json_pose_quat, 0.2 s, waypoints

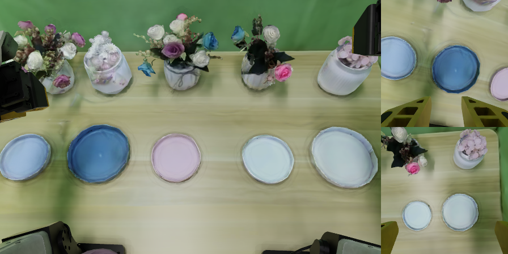R 274 -279 305, 46 -1 -89, -2 -100 1, 94. L 227 280 200, 27 -6 -96, 31 -94 15, 28. Camera -5 -4 575, 47 3 -88, 3 -100 -1
{"right": {"position": [0.274, -0.279, 0.305], "rotation": [0.005, 0.972, -0.010, 0.235], "gripper": 0.094}, "left": {"position": [0.227, 0.280, 0.200], "rotation": [0.054, 0.976, 0.165, 0.128], "gripper": 0.028}}

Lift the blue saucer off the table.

{"left": {"position": [0.198, 0.278, 0.138], "rotation": [0.111, 0.946, 0.297, 0.064]}}
